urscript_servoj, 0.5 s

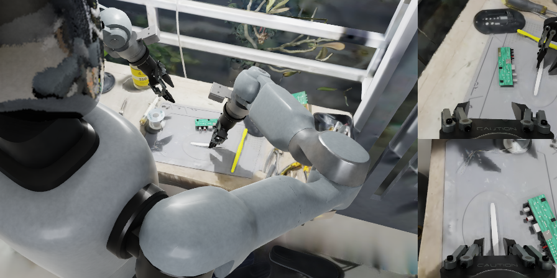R joints 10 70 -62 72 15 -25 -62, 462 54 30, -13 32 -94, 94 34 -1, 31. L joints 120 37 -57 -102 -88 19 11, 493 230 123, 30 -36 -88, -76 -65 0, 68. Camera -116 -326 984, 49 33 -80, 57 -82 1
servoj([0.1771, 1.2256, -1.0901, 1.2606, 0.2626, -0.4331, -1.0760]) # right
rq_move(178) # right
servoj([2.0909, 0.6399, -0.9970, -1.7737, -1.5388, 0.3400, 0.1926]) # left
rq_move(84) # left

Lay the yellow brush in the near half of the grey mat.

servoj([0.2519, 1.1240, -1.1702, 1.4378, 0.6173, -0.7260, -0.7454]) # right
rq_move(174) # right
